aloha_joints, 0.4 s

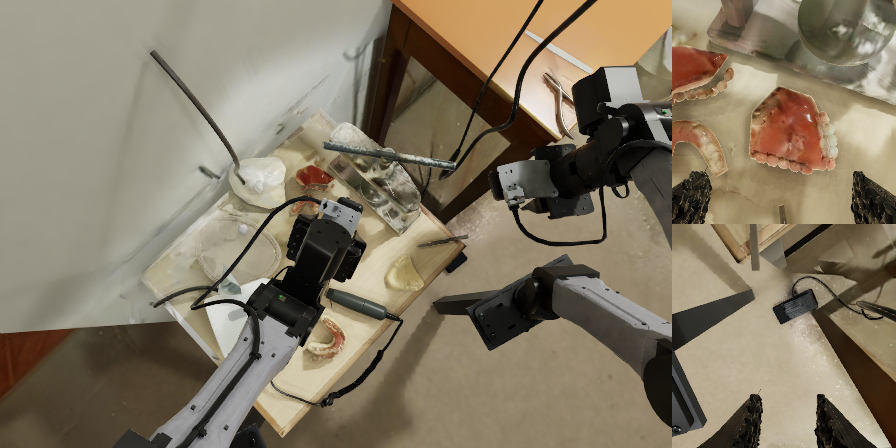R joints -24 66 52 -77 -10 -96, 159 -347 120, 4 16 -99, 95 -31 -1, 29. L joints -56 106 57 0 -6 -2, 266 -61 47, 44 -49 -75, -78 -62 -5, 71. Camera 145 2 775, 17 -9 -98, -46 -89 0
[-0.982, 1.842, 0.987, 0.009, -0.104, -0.034, 0.76, -0.417, 1.157, 0.915, -1.351, -0.167, -1.681, 0.31]

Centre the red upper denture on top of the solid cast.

[-1.017, 1.865, 1.001, 0.011, -0.159, -0.090, 0.76, -0.417, 1.157, 0.915, -1.351, -0.167, -1.681, 0.32]
